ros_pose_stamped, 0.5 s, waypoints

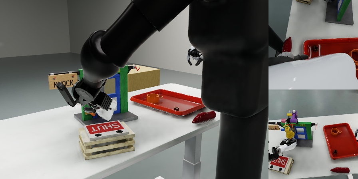R 350 -262 216, -1 65 -76, 100 1 0, 22, tips -29 107 192, -37 160 215, -42 112 160, -63 117 152, -84 123 145. L 483 189 49, 89 13 -43, -12 -86 -50, 39, tips 22 114 189, 23 189 198, 32 129 148, 54 134 141, 75 138 136. Camera -334 658 391, 74 -62 -25, -64 -77 0
right_pose: {position: {x: 0.3498, y: -0.2615, z: 0.2158}, orientation: {x: -0.658, y: -0.669, z: -0.244, w: 0.244}}
right_gripper: {position: 0.0217}
right_thumb: {thumb_x: -0.0290, thumb_y: 0.1067, thumb_z: 0.1919}
right_index: {index_x: -0.0372, index_y: 0.1600, index_z: 0.2148}
right_middle: {middle_x: -0.0422, middle_y: 0.1124, middle_z: 0.1604}
right_ring: {ring_x: -0.0630, ring_y: 0.1172, ring_z: 0.1521}
right_little: {little_x: -0.0838, little_y: 0.1226, little_z: 0.1451}
left_pose: {position: {x: 0.4833, y: 0.1889, z: 0.0491}, orientation: {x: -0.824, y: 0.186, z: -0.500, w: 0.192}}
left_gripper: {position: 0.0392}
left_thumb: {thumb_x: 0.0221, thumb_y: 0.1137, thumb_z: 0.1887}
left_index: {index_x: 0.0232, index_y: 0.1887, index_z: 0.1977}
left_middle: {middle_x: 0.0322, middle_y: 0.1292, middle_z: 0.1476}
left_ring: {ring_x: 0.0539, ring_y: 0.1338, ring_z: 0.1415}
left_little: {little_x: 0.0753, little_y: 0.1378, little_z: 0.1357}

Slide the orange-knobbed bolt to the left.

right_pose: {position: {x: 0.3497, y: -0.2614, z: 0.2155}, orientation: {x: -0.658, y: -0.669, z: -0.244, w: 0.244}}
right_gripper: {position: 0.0262}
right_thumb: {thumb_x: -0.0290, thumb_y: 0.1073, thumb_z: 0.1918}
right_index: {index_x: -0.0372, index_y: 0.1591, index_z: 0.2147}
left_pose: {position: {x: 0.4868, y: 0.1878, z: 0.0461}, orientation: {x: -0.824, y: 0.191, z: -0.498, w: 0.191}}
left_gripper: {position: 0.0000}
left_thumb: {thumb_x: 0.0226, thumb_y: 0.1233, thumb_z: 0.1881}
left_index: {index_x: 0.0241, index_y: 0.1745, index_z: 0.1976}
